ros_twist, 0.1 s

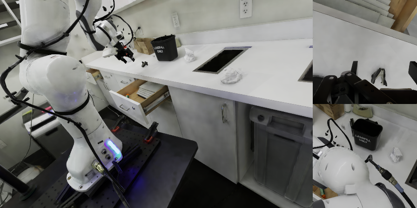R 616 339 105, 38 -7 -92, -3 100 -9, 81. Camera -156 -501 373, 62 59 -52, 52 -80 -30

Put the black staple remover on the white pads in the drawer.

twist: {linear: {x: 0.258, y: 0.017, z: -0.026}, angular: {x: 0.18, y: 0.04, z: -0.30}}
gripper: {position: 0.080}
